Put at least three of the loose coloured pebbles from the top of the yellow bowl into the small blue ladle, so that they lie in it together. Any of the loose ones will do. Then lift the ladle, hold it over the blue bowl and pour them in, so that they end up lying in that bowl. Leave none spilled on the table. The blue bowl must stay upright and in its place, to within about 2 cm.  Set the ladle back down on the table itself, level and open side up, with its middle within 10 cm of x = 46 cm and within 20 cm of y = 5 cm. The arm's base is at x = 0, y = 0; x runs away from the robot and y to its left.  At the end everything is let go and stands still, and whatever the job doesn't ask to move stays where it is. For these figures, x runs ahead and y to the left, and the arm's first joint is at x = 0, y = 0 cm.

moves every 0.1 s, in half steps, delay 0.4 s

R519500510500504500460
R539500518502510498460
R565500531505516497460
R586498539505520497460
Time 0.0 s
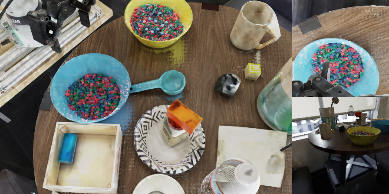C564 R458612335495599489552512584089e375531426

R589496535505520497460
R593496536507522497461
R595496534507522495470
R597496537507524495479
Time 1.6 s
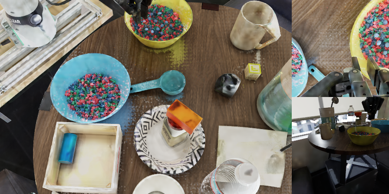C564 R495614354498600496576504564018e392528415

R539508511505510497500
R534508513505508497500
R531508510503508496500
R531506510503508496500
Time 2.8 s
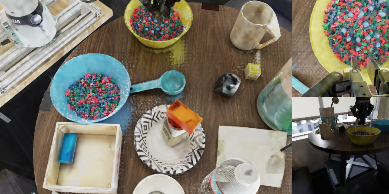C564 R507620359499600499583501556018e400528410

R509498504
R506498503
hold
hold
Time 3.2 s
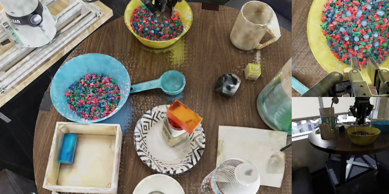C564 R508620359499600499583501555018e401528410

hold
hold
hold
R494516501
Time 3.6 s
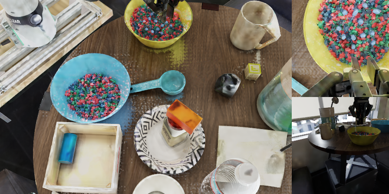C564 R509619359500600500584500554018e402528409

R492534500
R488550500
R486558497
R488550498
R491544496
R491536496
R493532497
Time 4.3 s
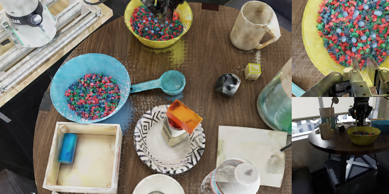C564 R509623359499600501584501554018e402528408

R493530497
R493524495
R493522495
R493524495
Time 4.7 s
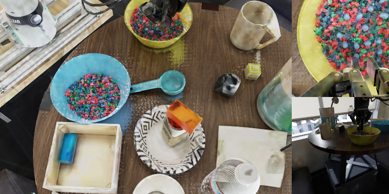C564 R508629359499600501584501554018e404528407

R493526495
R491522496
R491516496
R493512495
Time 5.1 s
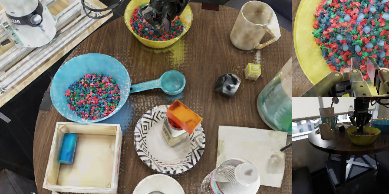C564 R508631360499600501584500554018e404528407

R493508495
R493508495
R491506496
R491504496
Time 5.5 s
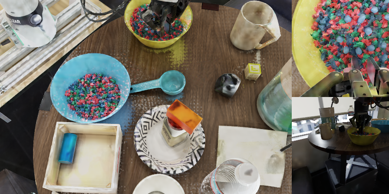C564 R508633360499600502584500554018e405528406

R491502496
R491502496
R491502496
R493502497
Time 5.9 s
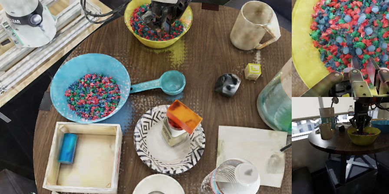C564 R508634359500600501584500554018e405528407

R494502497
R496502497
hold
hold
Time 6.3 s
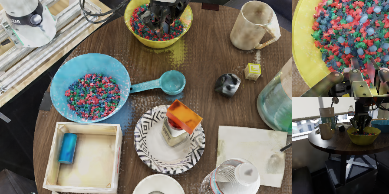C564 R508634359500600500584500554018e404528407

hold
R500502500502500500481
R500502500502500500481
R500502500502500500485
R500502502502500500494
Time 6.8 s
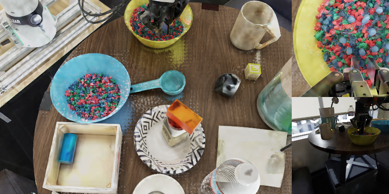C564 R507634359500600500584500554018e404528407

R502502502502498500495
R502500502502498500495
hold
hold
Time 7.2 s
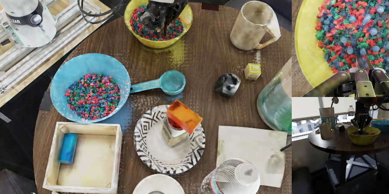C564 R507634359500600500584500554005e404528407

hold
hold
hold
hold
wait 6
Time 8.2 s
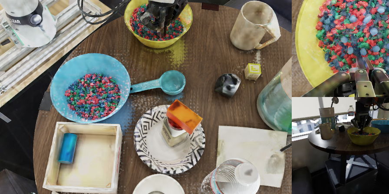C564 R507634359500600500584500555005e404528407

hold
hold
hold
hold
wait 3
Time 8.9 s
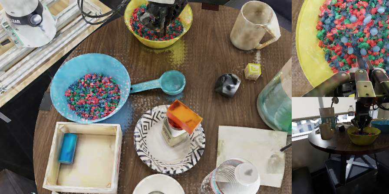C564 R507634359500600500584500555005e404528407

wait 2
R502480500
R503460496
R505426485498496500495
R508394471496492497495
R511402441497488495495
R511424419497486495495
R510450404496486497495
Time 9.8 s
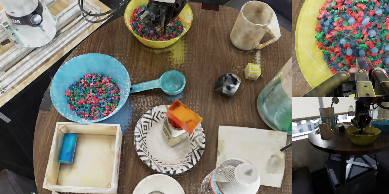C564 R507633360499600501583500555005e404528407

R512476394496488499495
R517492387496488499495
R520498382496486501495
R521506380494484501495
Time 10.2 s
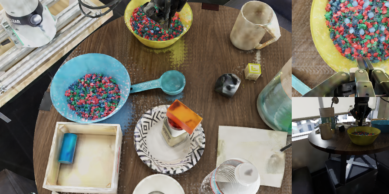C564 R509622353500600502580499560005e404528406

R520510382494484501495
R517512387494486501495
R514504413492490500495
R510514437492492500495
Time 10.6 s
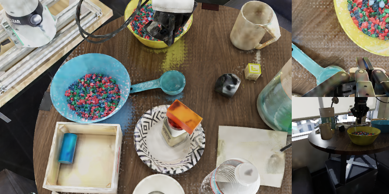C564 R510622340501600503576498565005e409529400

R506520456492494500495
R502524466490496500495
R502524466490496498495
R500520467488498498495
